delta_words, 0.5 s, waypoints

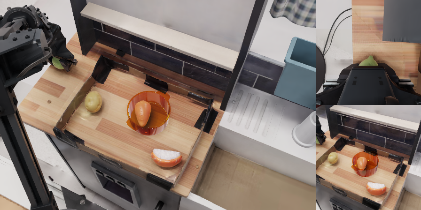R -213 596 449, 7 98 16, 90 0 -43, 32. Camera 751, 0 87 50, 100 0 0

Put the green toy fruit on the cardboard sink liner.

R left 4 up 15 near 4 tipaway 0 close 32
